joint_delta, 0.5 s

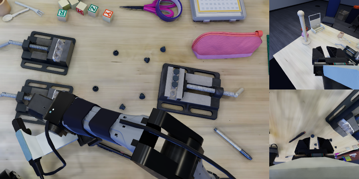R joints 64 119 86 -64 12 -54, 187 61 27, 15 -19 -97, 87 49 4, 37. L joints 44 27 24 -18 5 1, 207 427 207, 72 60 -34, 64 -77 1, 33. Camera 8 -2 859, 33 -7 -94, -1 -100 7

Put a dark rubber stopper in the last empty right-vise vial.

R501521496502501501501 L500500500500500500499
